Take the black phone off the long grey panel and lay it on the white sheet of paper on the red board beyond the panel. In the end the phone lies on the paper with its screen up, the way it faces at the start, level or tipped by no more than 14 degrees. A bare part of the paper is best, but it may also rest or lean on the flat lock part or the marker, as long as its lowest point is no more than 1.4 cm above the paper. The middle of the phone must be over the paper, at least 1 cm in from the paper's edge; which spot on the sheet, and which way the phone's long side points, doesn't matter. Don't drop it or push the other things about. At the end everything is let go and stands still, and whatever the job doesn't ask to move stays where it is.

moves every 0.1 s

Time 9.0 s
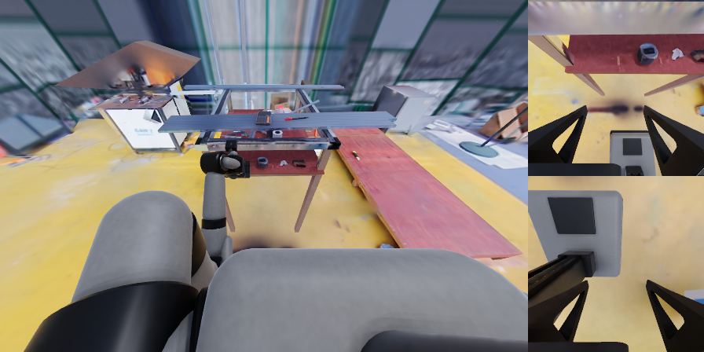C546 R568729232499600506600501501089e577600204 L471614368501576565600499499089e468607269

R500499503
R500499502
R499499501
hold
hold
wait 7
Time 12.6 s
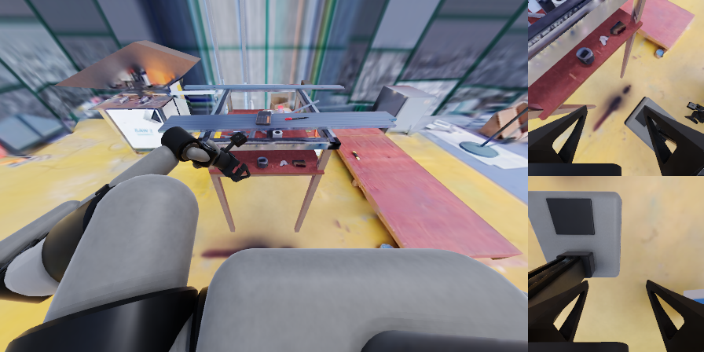C546 R568729233500600506600500500089e577600205 L481600355549577540565499424089e415567267

L504484491500519502500
L506486490500519501500
L506484491501519501500
L505486490501520501500e494466500
L507486489500520501500e497469501
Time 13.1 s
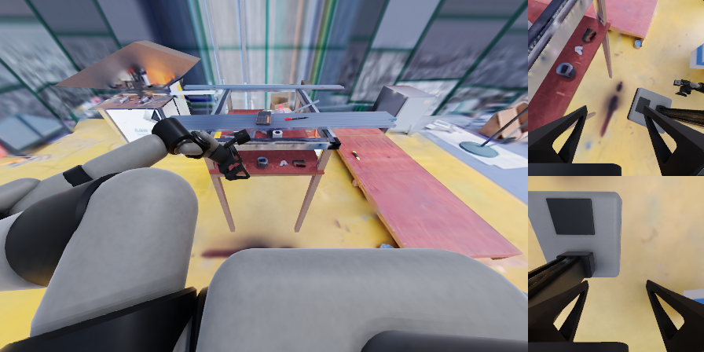C546 R568729233500600506600500500089e577600205 L484594349560578520533498406089e410551266

L507485489501519502500
L508485490502519502500
L510487487501520502500
L510488487501520502500
L511487487501520502500
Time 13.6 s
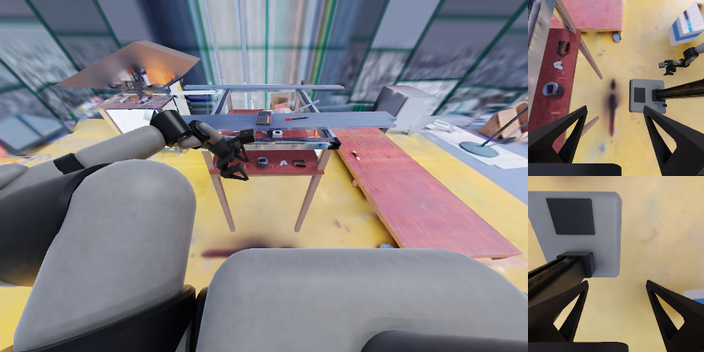C546 R568729233500600506600500500089e577600205 L488590343560580501501500400089e410545268

L512488487501520501500e503490508
L513488487501520501500e504490508
L511485488501520502500
L512485488501520502500
L512487487501520501500
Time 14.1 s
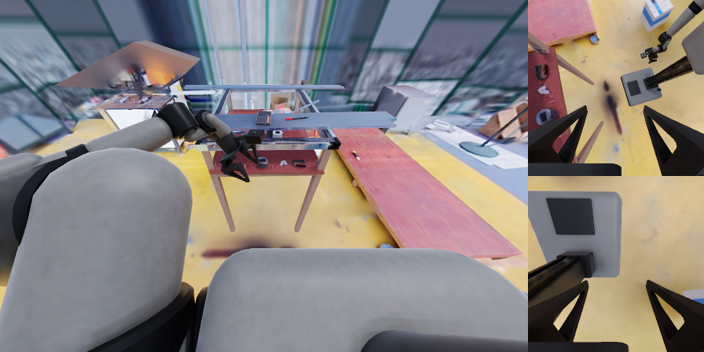C546 R568729233500600506600500500089e577600205 L493586337555582481468500405089e413544272

L512489486501521501500
L511489486501521502500e507489512
L512490486501520501500e508485512
L510487489502520501500
L510488490502520501500
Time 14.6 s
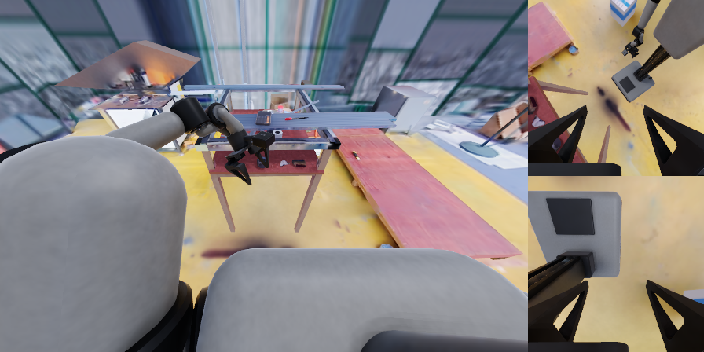C546 R568729233500600506600500500089e577600205 L499582330544583465438499421089e416543278

L511491487501521500500e510494514
L511494485501521500500e510490513
L509491488501520500500
L511490488501520500500
L511493487501521500500
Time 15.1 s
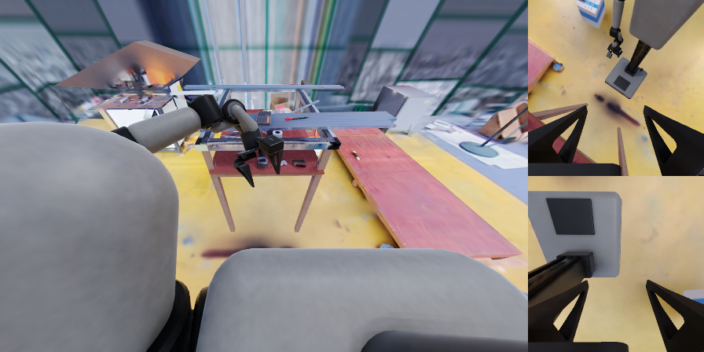C546 R568729233500600506600500500089e577600205 L504582323529583452415499447089e422539285

L511492486501521500500
L510488490502520499500
L511488489501520499500
L511490488501520500500e525463512
L507490493502513500500
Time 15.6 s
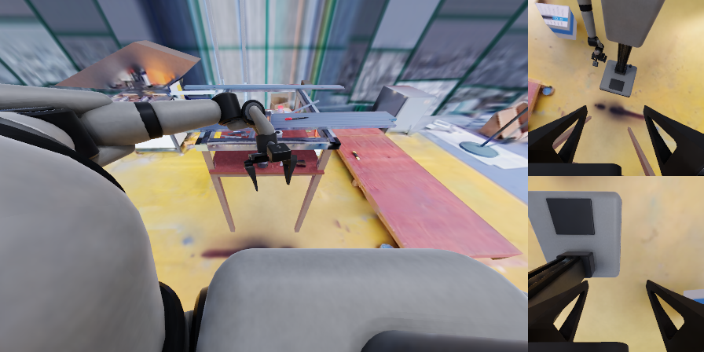C546 R568729233500600506600500500089e577600205 L508581317512583445403498477089e431526291

L508490495502512499500
L508492493501512498500
L508495491500513499500
L505493494500509500500e516479503
L503493497500507500500e514482502
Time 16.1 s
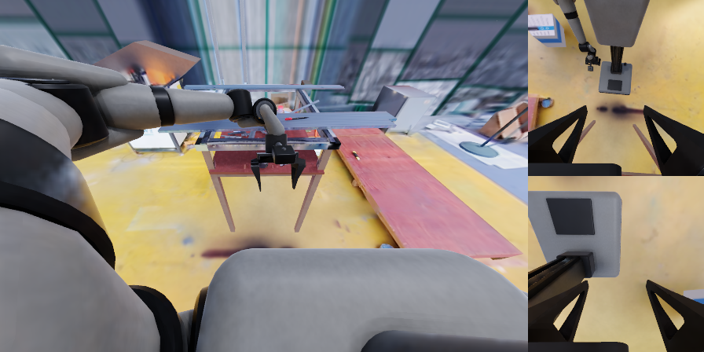C546 R568729233500600506600500500089e577600205 L510580314503583444400499493089e438519293

L505493496501508499500
L508493494500509499500
L506495493500510499500
L504495495500508500500
L502494497500504499500e509488500
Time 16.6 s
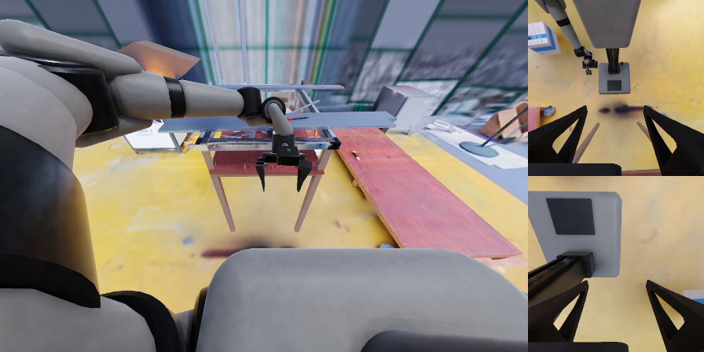C546 R568729233500600506600500500089e577600205 L512579312497583444400499504089e444515295

L501495499e505491499
L501495500
L502495499
L502496499
L502496499
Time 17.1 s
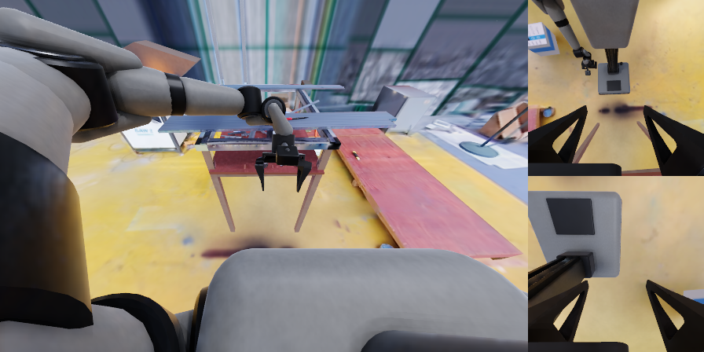C546 R568729233500600506600500500089e577600205 L512579312497583444400499505089e445513295

L501497499
L501497500
L501498500
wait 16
B505500499
B510501499
B515501500
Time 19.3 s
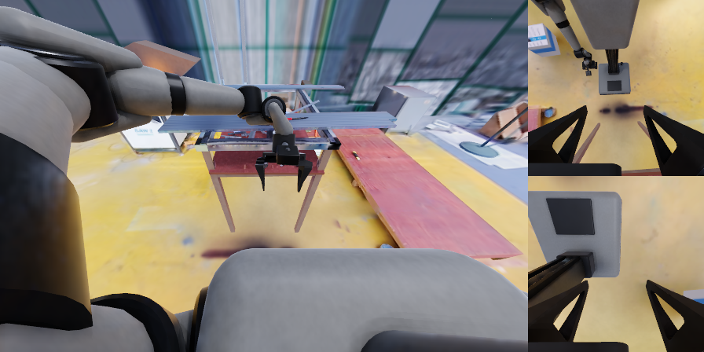C546 R568729233500600506600500500089e577600205 L513579312497583444400500506089e445513295

B518502500
B519502500
B520502500
B520502500
B520503500
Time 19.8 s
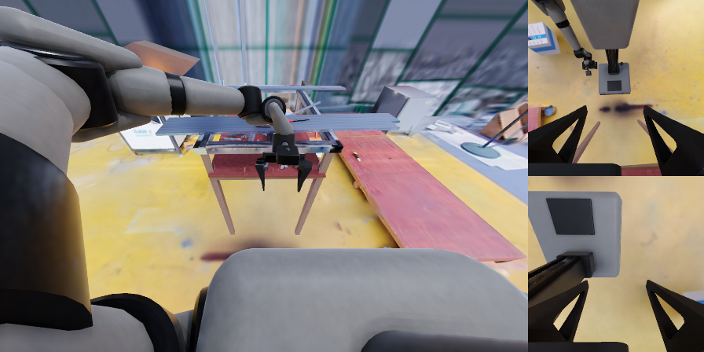C546 R568729233500600506600500500089e577600205 L513579312497583444400500505089e445513295

B520503500
B519503500
B519503500
B519502500
B519502500
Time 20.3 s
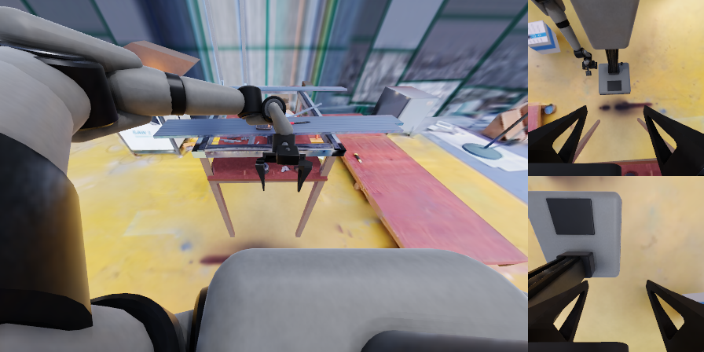C546 R568729233500600506600500500089e577600205 L513579312497583444400500505089e445513295

B519502500
B520503500
B520503500
B520503500
B519503500
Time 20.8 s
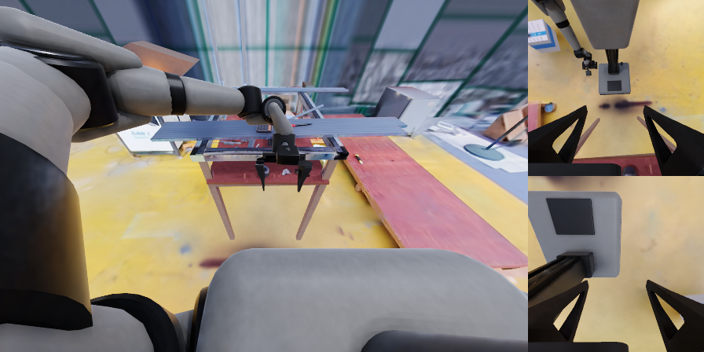C546 R568729233500600506600500500089e577600205 L513579312497583444400500505089e445513295

B519503500
B519503500
B519502500
B520502500
B520502500
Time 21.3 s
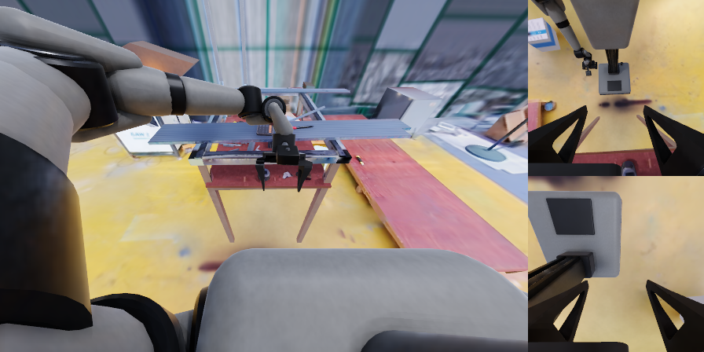C546 R568729233500600506600500500089e577600205 L513579312497583444400500505089e445513295

B520503500
B520503500
B519503500
B519503500
B519502500
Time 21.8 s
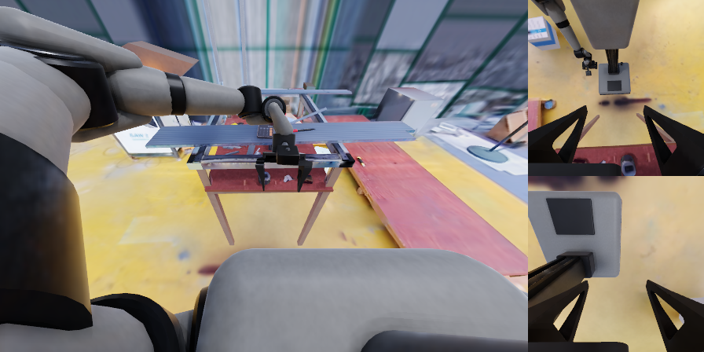C546 R568729233500600506600500500089e577600205 L513579312497583444400500505089e445513295

B519502500
B520502500
B520503500
B520503500
B519503500
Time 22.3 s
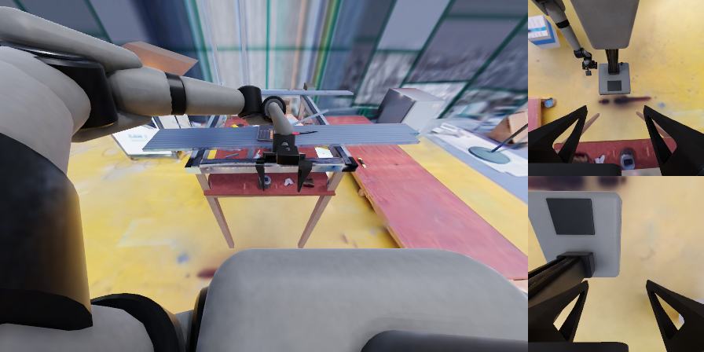C546 R568729233500600506600500500089e577600205 L513579312497583444400500505089e445513295

B519503500
B519503500
B519502500
B520502500
B520502500
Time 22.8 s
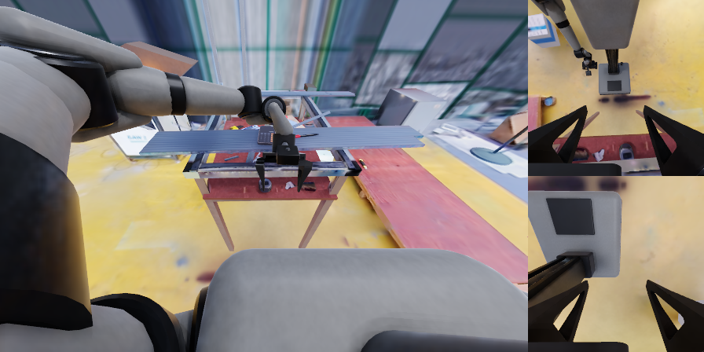C546 R568729233500600506600500500089e577600205 L513579312497583444400500505089e445513295

B520503500
B519503500
B519503500
B519503500
B519503500
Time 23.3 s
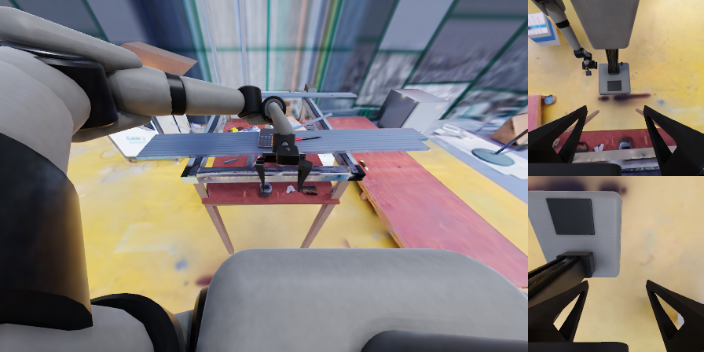C546 R568729233500600506600500500089e577600205 L513579312497583444400500505089e445513295

B519502500
B520502500
B520502500
B520503500
B520503500
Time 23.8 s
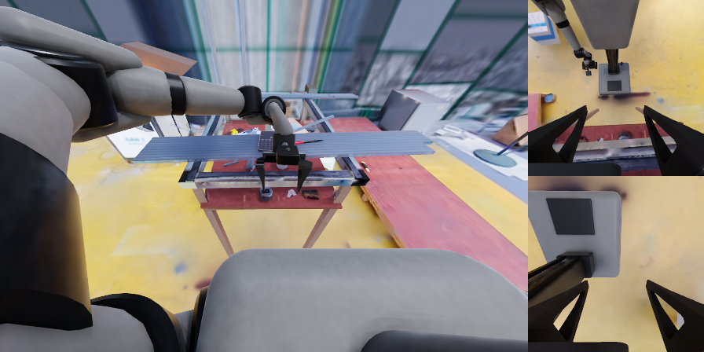C546 R568729233500600506600500500089e577600205 L513579312497583444400500505089e445513295

B519503500
B519503500
B519503500
B519502500
B520502500
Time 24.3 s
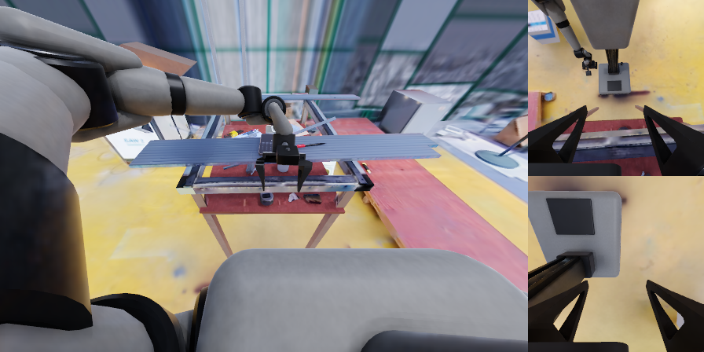C546 R568729233500600506600500500089e577600205 L513579312497583444400500505089e445513295

B520502500
B520503500
B519503500
B519503500
B519503500
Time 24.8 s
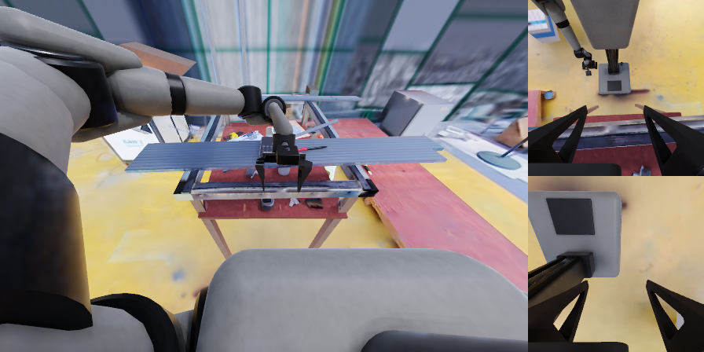C546 R568729233500600506600500500089e577600205 L513579312497583444400500505089e445513295

B519503500
B520502500
B520502500
B520502500
B519503500
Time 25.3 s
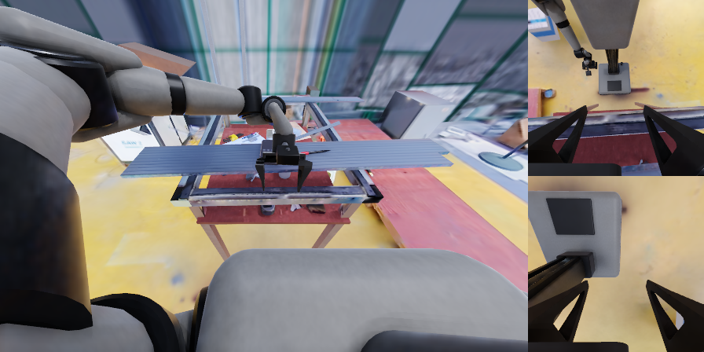C546 R568729233500600506600500500089e577600205 L513579312497583444400500505089e445513295

B519503500
B519503500
B519503500
B520502500
B520502500
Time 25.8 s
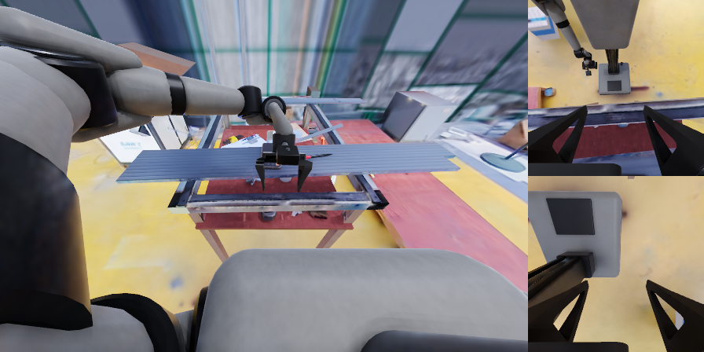C546 R568729233500600506600500500089e577600205 L513579312497583444400500505089e445513295

B520502500
B519503500
B519503500
B519503500
B519503500
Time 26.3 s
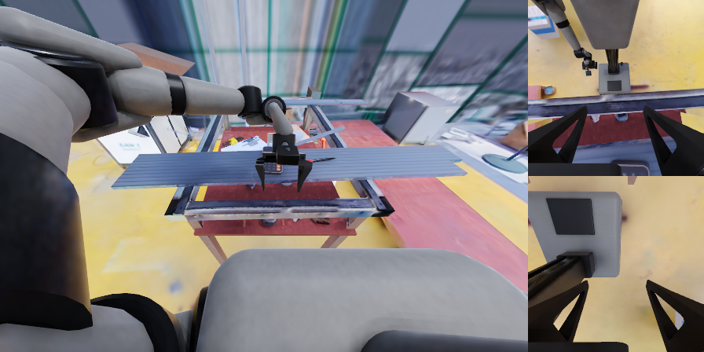C546 R568729233500600506600500500089e577600205 L513579312497583444400500505089e445513295

B519502500
B519502500
B519502500
B520503500
B520503500
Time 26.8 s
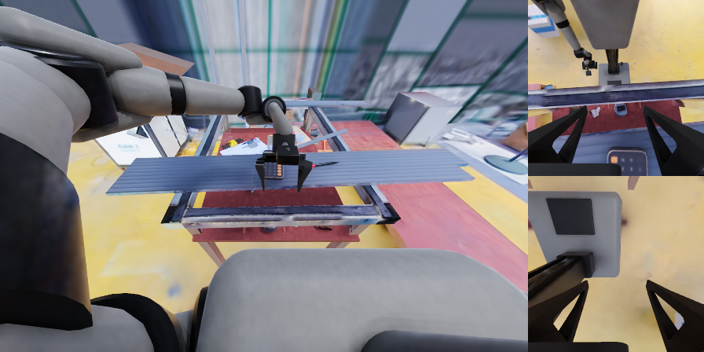C546 R568729233500600506600500500089e577600205 L513579312497583444400500505089e445513295

B520503500
B520503500
B519503500
B519502500
B519502500
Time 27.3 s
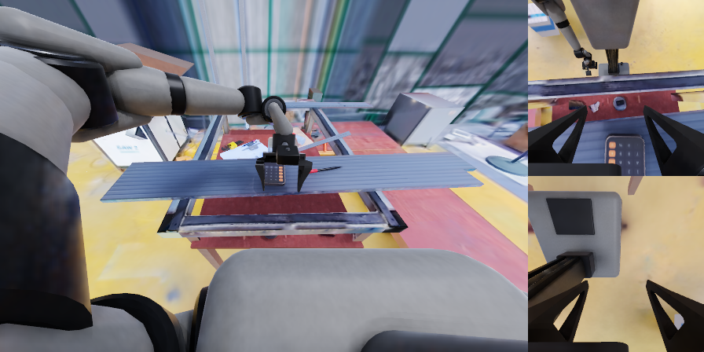C546 R568729233500600506600500500089e577600205 L513579312497583444400500505089e445513295

B519502500
B520503500
B520503500
B520503500
B520503500
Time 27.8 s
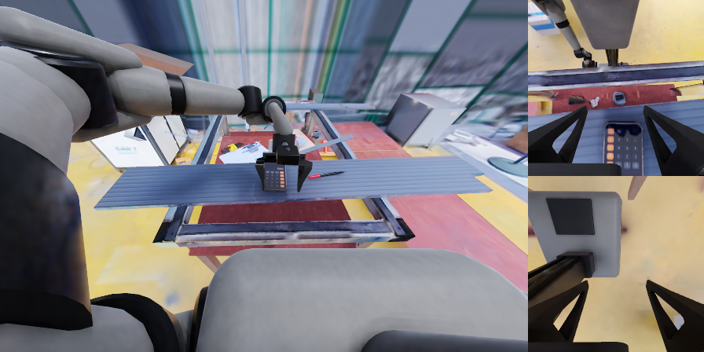C546 R568729233500600506600500500089e577600205 L513579312497583444400500505089e445513295

B519502500
B519502500
B519502500
B519503500
B519503500
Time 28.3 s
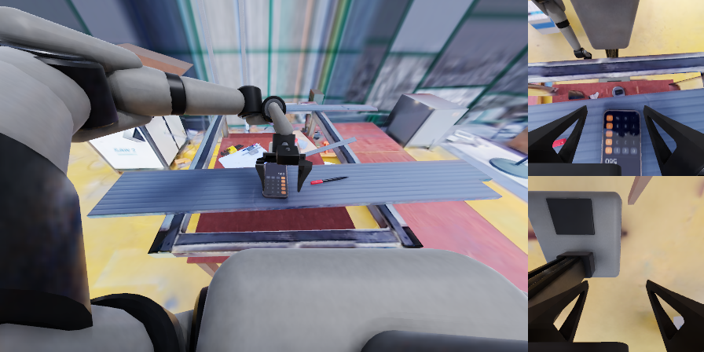C546 R568729233500600506600500500089e577600205 L513579312497583444400500505089e445513295

B519503500
B520503500
B520503500
B520503500
B520502500
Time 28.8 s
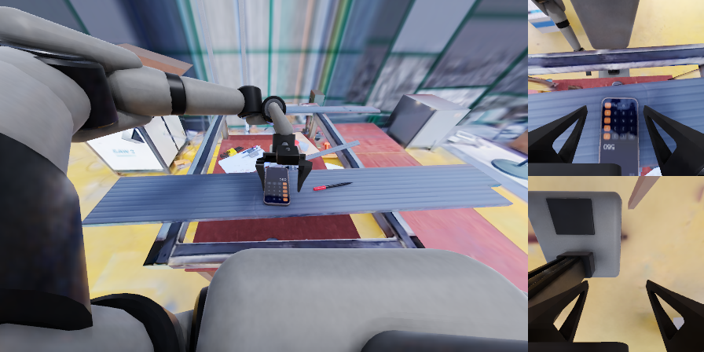C546 R568729233500600506600500500089e577600205 L513579312497583444400500505089e445513295

B519502500
B519502500
B519503500
B519503500
B520503500
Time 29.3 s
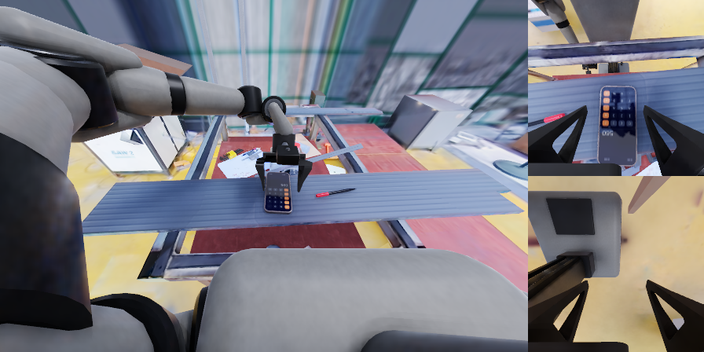C546 R568729233500600506600500500089e577600205 L513579312497583444400500505089e445513295

B520503500
B520502500
B519502500
B519502500
B519503500
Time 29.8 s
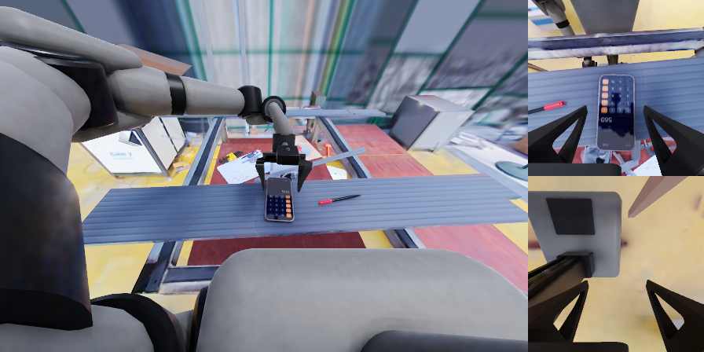C546 R568729233500600506600500500089e577600205 L513579312497583444400500505089e445513295

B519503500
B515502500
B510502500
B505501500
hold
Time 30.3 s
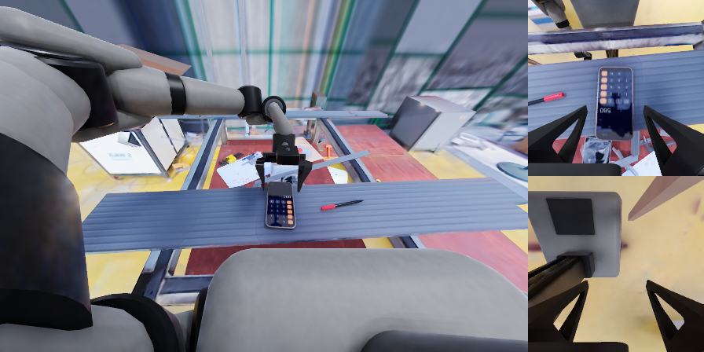C546 R568729233500600506600500500089e577600205 L513579312497583444400500506089e445513295

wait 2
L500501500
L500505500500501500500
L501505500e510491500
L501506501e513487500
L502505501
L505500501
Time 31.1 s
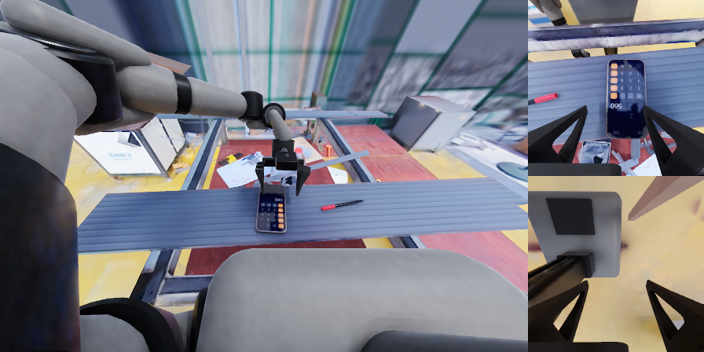C546 R568729233500600506600500500089e577600205 L512582311496583444400499506089e448511295

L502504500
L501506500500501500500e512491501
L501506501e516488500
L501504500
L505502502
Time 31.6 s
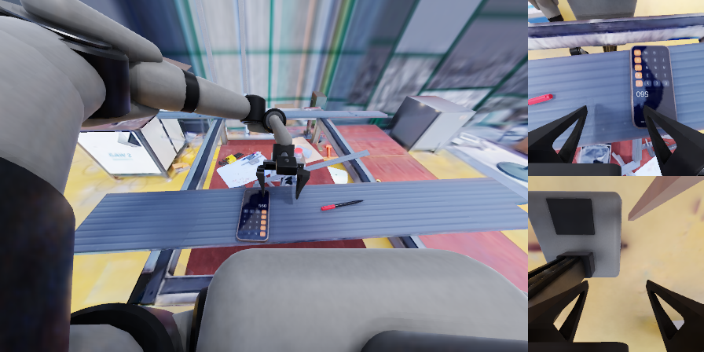C546 R568729233500600506600500500089e577600205 L513585311495583444400499507089e452509296

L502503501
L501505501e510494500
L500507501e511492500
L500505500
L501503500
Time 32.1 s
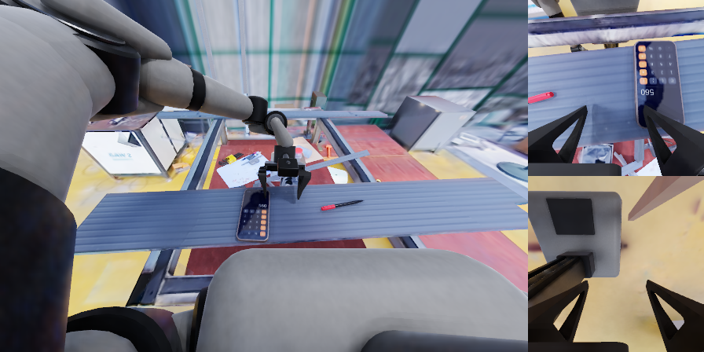C546 R568729233500600506600500500089e577600205 L514587312496583445400500507089e456508296

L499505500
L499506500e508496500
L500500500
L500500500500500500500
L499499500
